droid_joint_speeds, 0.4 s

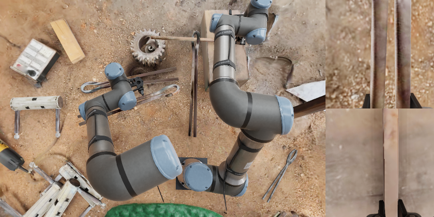R joints -97 -124 -75 -71 90 -96, 683 -370 159, -1 0 -100, 100 -3 -1, 18. L joints -64 -90 -133 -61 91 96, 349 179 81, -21 -9 -97, -91 -34 23, 47. Camera 77 -3 1245, 21 1 -98, 3 -100 0

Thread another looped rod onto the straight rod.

[0.00, 0.00, 0.00, 0.00, 0.00, 0.00, 1.00, 0.23, -0.23, 0.45, -0.84, -0.32, -0.43, 0.91]
